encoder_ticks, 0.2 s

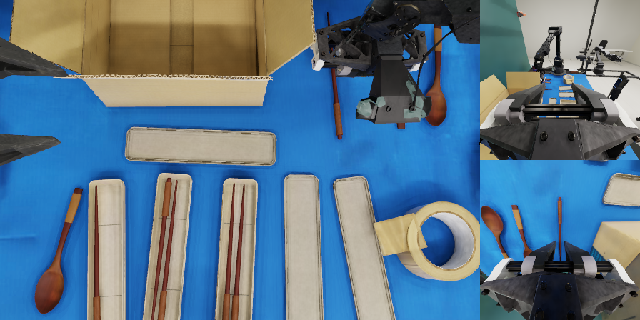R joints -25 5 33 3 47 -121, 141 -160 57, 1 11 -99, -6 99 11, 16. L joints -1 -53 68 -2 -14 -1, -3 180 298, -1 -100 -1, -100 1 3, 61. Camera -135 12 681, 21 -2 -98, 1 -100 2
1764,2100,2422,2083,2581,674,16,2036,1441,2821,2029,1889,2042,61

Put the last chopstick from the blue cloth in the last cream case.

1748,2126,2404,2085,2579,661,16,2036,1441,2821,2029,1889,2042,61
